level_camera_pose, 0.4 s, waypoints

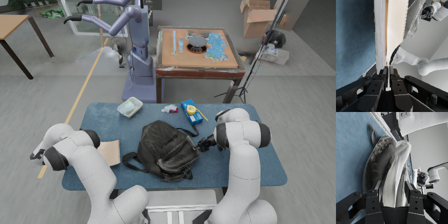R 230 1059 515, -86 29 -41, -35 -93 9, 39. L -437 1050 407, 93 22 -29, 32 -87 37, 3. Camera 1133, 2 78 62, 100 -3 0
R558765379414529459465407509039 L391763352593522471532413537003

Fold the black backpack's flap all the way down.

R558768376412537471464407491044 L392767344589534468541412523000
